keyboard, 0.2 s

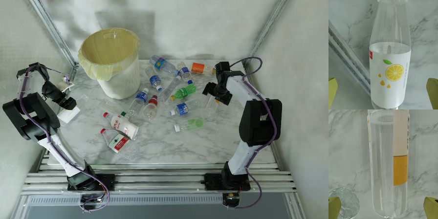R 277 754 517, 5 96 27, 88 8 -46, 86. L -500 749 480, 4 99 13, 86 3 -51, 93. Camera 851, 1 86 51, 100 -1 0

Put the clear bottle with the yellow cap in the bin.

R> d1 w1 x1 L> d2 w1 q1
